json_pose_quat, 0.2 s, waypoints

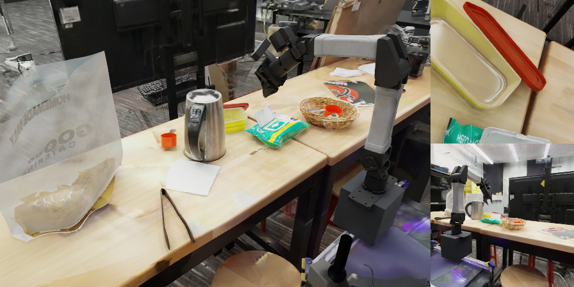R 432 11 192, 71 1 -70, 29 -91 29, 42. Camera -287 938 679, 63 -58 -52, -68 -73 0
{"arm": {"position": [0.432, 0.011, 0.192], "rotation": [0.076, 0.902, 0.195, 0.378], "gripper": 0.042}}

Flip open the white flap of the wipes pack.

{"arm": {"position": [0.438, 0.037, 0.178], "rotation": [-0.012, 0.941, 0.062, 0.331]}}
